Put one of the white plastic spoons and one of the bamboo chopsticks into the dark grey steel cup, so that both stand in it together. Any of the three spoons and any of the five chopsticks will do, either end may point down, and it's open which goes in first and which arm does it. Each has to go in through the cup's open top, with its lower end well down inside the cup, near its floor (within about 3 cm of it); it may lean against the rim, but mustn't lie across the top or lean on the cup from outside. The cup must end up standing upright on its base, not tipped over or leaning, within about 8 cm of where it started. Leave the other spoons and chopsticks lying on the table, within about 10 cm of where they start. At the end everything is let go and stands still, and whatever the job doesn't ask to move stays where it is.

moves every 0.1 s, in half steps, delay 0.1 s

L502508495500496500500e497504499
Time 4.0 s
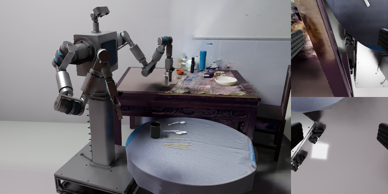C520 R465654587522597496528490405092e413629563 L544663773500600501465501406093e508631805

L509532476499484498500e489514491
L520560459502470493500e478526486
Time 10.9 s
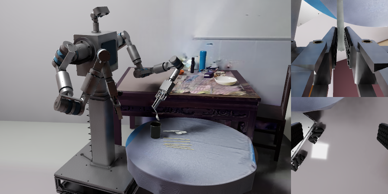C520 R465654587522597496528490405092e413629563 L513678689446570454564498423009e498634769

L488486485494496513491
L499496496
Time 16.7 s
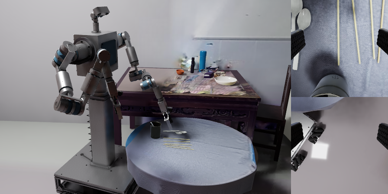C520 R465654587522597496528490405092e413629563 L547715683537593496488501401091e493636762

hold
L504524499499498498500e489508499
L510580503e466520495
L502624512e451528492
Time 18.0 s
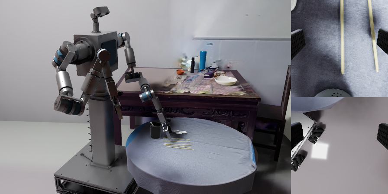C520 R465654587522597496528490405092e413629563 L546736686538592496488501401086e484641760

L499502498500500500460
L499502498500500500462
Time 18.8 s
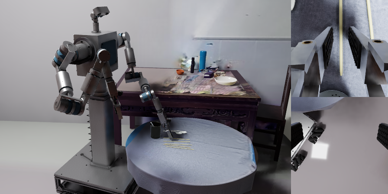C520 R465654587522597496528490405092e413629563 L547737685538592496488501401021e484640760

hold
hold
L500500500500500500478
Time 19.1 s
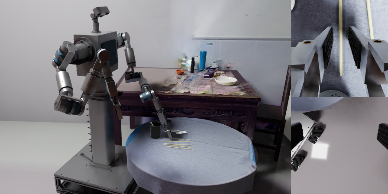C520 R465654587522597496528490405092e413629563 L547737685538592496488501401021e484640760

L500500500500500500478
L500502500500500500489
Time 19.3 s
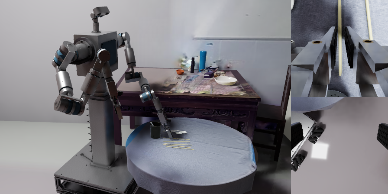C520 R465654587522597496528490405092e413629563 L547737685538592496488501401007e484640760

hold
hold
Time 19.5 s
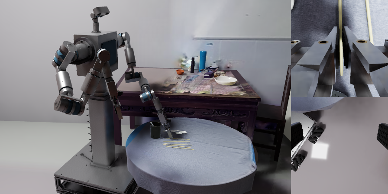C520 R465654587522597496528490405092e413629563 L547737685538592496488501401004e484640760

hold
L500478500499498504497
L500458500498496507497
L500436500496494508497
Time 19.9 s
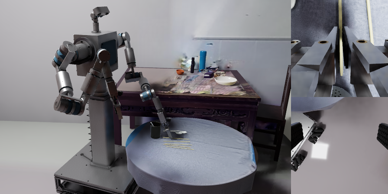C520 R465654587522597496528490405092e413629563 L546734685536593496489500401004e485640760

L498422501497494510497
L494418500492488520497e540476505
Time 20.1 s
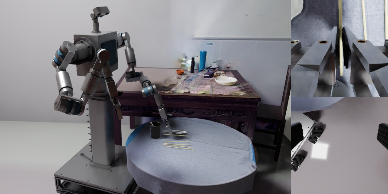C520 R465654587522597496528490405092e413629563 L546727685533594496491499400004e486639760

L489420499488482527497e553466505
L486420503489480529497
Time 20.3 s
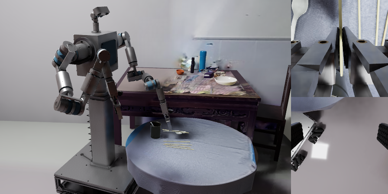C520 R465654587522597496528490405092e413629563 L544718685525597494497495400004e490637761

L479422501489480529497
L473426501489482529497
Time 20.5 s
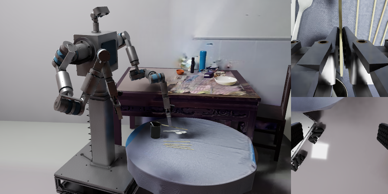C520 R465654587522597496528490405092e413629563 L543710686515599492505491401004e494634761

L468430500489482529497e544472517
L466438501489480529497e547472526
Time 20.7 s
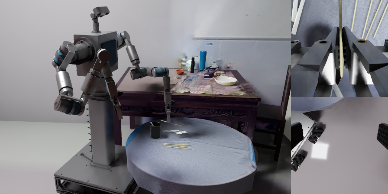C520 R465654587522597496528490405092e413629563 L539703686504599488514488402004e497631761

L468444507489482529497
L467448503487482530497
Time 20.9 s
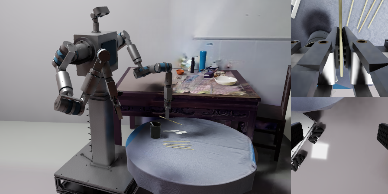C520 R465654587522597496528490405092e413629563 L536696686495599484522486404004e501629763

L467452503487482530497
L467458503489480529497e523492530
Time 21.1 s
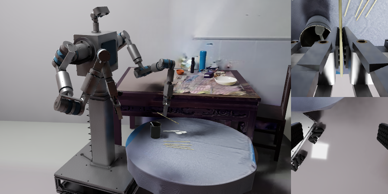C520 R465654587522597496528490405092e413629563 L532691686485597479531484406004e502628764

L467464503489480529497e526494538
L470468504489482529497
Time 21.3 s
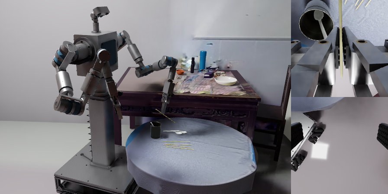C520 R465654587522597496528490405092e413629563 L529686686476593473540484410004e504628767

L467468503489482529497
L467470503489482529497
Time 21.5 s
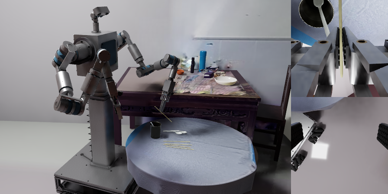C520 R465654587522597496528490405092e413629563 L526682686469589467548485413004e505628769

L467474503487482530497e500516536
L467476503487480530497e498520543
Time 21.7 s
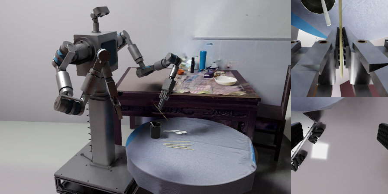C520 R465654587522597496528490405092e413629563 L522679686462584461555487418004e504630772

L468480505489480529497
L470482504489482529497
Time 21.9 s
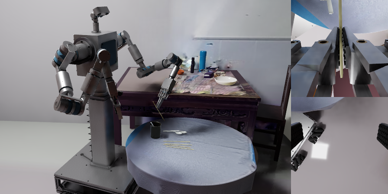C520 R465654587522597496528490405092e413629563 L519676687456577454563490423003e504632776

L472482503490482531497
L479486501490484527497
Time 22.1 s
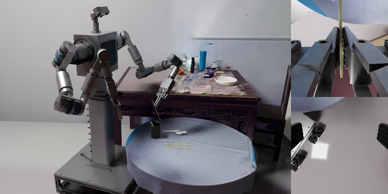C520 R465654587522597496528490405092e413629563 L516674687451570448569494428003e501635778

L484488501491486522497e487520530
L492494501496492512497e496510525
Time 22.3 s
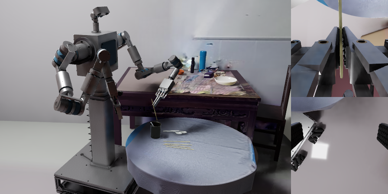C520 R465654587522597496528490405092e413629563 L514673687448563442573498432003e499638780

hold
hold
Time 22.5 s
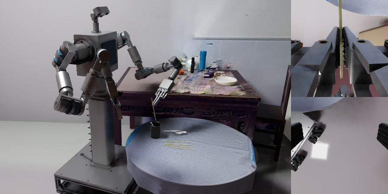C520 R465654587522597496528490405092e413629563 L513673688448561440575500434003e499639782

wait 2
L504512499e500500500
L510544499e501500504
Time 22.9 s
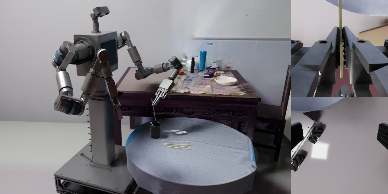C520 R465654587522597496528490405092e413629563 L513673688448561440575500434003e499639782

L517580500498500501497e502500506
L519608506e502500506
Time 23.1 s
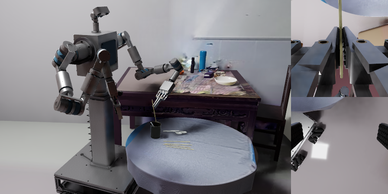C520 R465654587522597496528490405092e413629563 L515678687447560440575499433003e499638782

L516618516e504498505
L509604520e504498505
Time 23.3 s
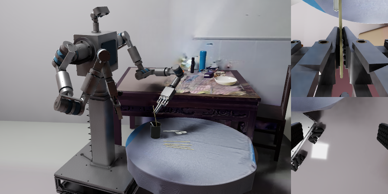C520 R465654587522597496528490405092e413629563 L516691688447560440574498433003e499638783

L505566515504500501497e503498503
L503526508e503498501
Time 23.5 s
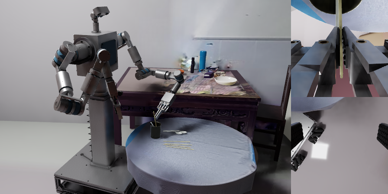C520 R465654587522597496528490405092e413629563 L517701690447560440575500433003e499638784

L501504502
hold
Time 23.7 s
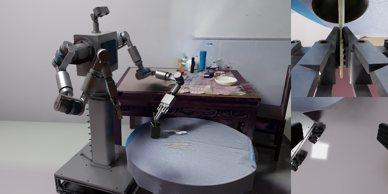C520 R465654587522597496528490405092e413629563 L517703691447561441575501434003e500638784

hold
hold
L500500500500500500540
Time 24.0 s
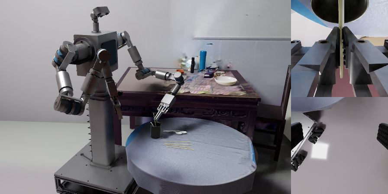C520 R465654587522597496528490405092e413629563 L517703691447561441575501434003e500638784

L500498500498500501540
L504494505500500500540
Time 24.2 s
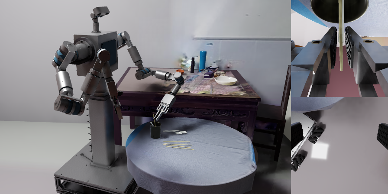C520 R465654587522597496528490405092e413629563 L517703691447561441575501433021e500638784

L506492506500500500540
L519472519499500498540
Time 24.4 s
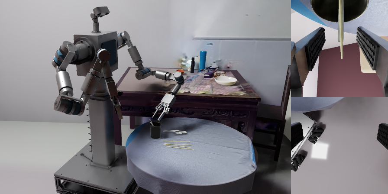C520 R465654587522597496528490405092e413629563 L517702691447561441574501433051e500638784

L530452532500500500536
L541434545500500500519
